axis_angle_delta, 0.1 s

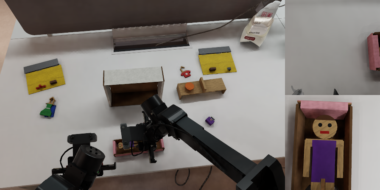R 371 10 42, -2 50 -87, 100 5 0, 19. L 313 165 99, 54 5 -84, 1 -100 -6, 26. Camera 155 7 756, 50 -3 -87, -8 -100 0

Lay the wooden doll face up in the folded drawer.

right position: 0.0 -0.1 -1.0; rotation: -0.64 0.77 0.05 0.3; gripper: 0.0
left position: 0.0 0.0 0.0; gripper: 2.6
